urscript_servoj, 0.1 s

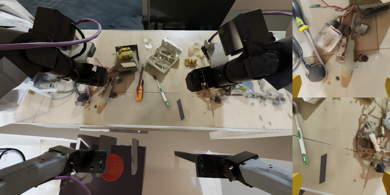R joints 22 78 67 -59 3 6, 283 -176 168, 35 9 -93, 26 -97 0, 92. L joints -12 77 67 -59 -3 -3, 290 229 164, 34 -1 -94, -14 -99 -4, 92. Camera 67 11 548, 36 3 -93, 3 -100 -2
servoj([0.3849, 1.3574, 1.1771, -1.0234, 0.0476, 0.1128]) # right
rq_move(3) # right
servoj([-0.2084, 1.3525, 1.1620, -1.0345, -0.0572, -0.0509]) # left
rq_move(3) # left

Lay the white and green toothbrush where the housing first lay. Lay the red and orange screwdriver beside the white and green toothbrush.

rq_move(0) # right
servoj([-0.2039, 1.3161, 1.1673, -1.0546, -0.0078, -0.0267]) # left
rq_move(1) # left
